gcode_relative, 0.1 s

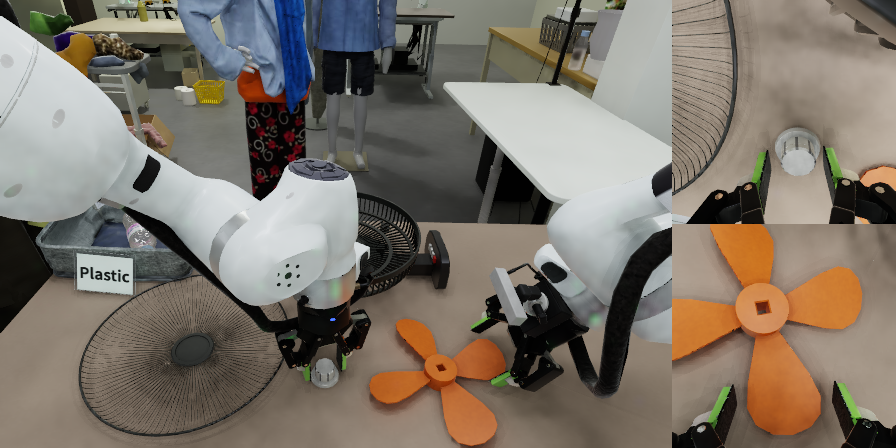R 388 -243 21, 11 57 -81, 98 10 20, 88. L 360 16 24, 1 0 -100, 34 -94 0, 52. Camera -50 3 570, 83 0 -56, 1 -100 2

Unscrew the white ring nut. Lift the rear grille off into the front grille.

T1 G91 G1 X-0.6 Y-0.4 Z2.2 A-0.1 B0.1 C-0.1 S88.0
T2 G91 G1 X0.2 Y0.5 Z1.8 A0.0 B0.0 C0.0 S52.8
